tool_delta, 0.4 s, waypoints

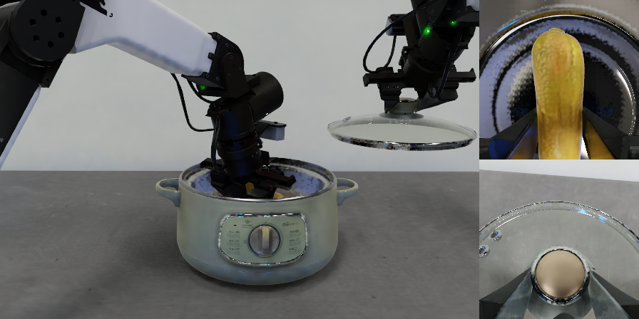R 268 105 776, -2 66 75, 100 -1 4, 46. L 24 263 699, 21 95 24, 73 1 -68, 33. Camera 334, 0 24 97, 100 0 0

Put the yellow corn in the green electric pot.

R500500500501500498455 L502504500499501500467
